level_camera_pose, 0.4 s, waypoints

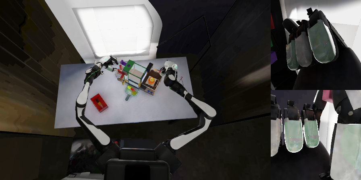R 217 992 527, -67 64 37, -48 0 -88, 12, tips 45 96 71, 49 57 75, 24 79 11, 36 79 -5, 51 78 -21. L -152 1031 600, 94 34 -7, 7 0 100, 38, tips 19 -108 69, 22 -42 72, 16 -78 7, 32 -76 -5, 50 -74 -17. Camera 1191, 0 94 35, 100 -1 0
R554748382433564537452500412012t500500500i500500500m500500500r500500500l500500500 L462758400594534493507500600038t500500500i500500500m500500500r500500500l500500500

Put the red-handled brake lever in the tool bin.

R554748382433564537452500413000 L468759400594534493508500600045
